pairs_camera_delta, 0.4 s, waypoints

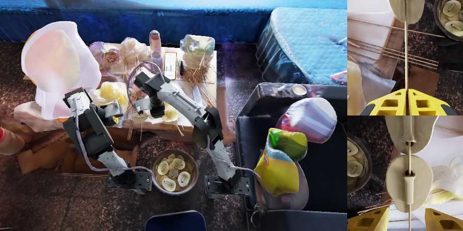R -82 -23 891, -7 37 93, -21 -91 35, 34. L -284 27 906, 49 32 81, 22 85 -47, 1. Camera 1363, 0 -48 -88

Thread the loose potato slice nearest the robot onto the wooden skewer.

R: position x=+17 y=+36 z=-17 rotation rx=-2.7 ry=+1.3 rz=+3.5 grip=+1 | L: position x=+0 y=+0 z=+0 rotation rx=-0.1 ry=-0.1 rz=+0.1 grip=-1
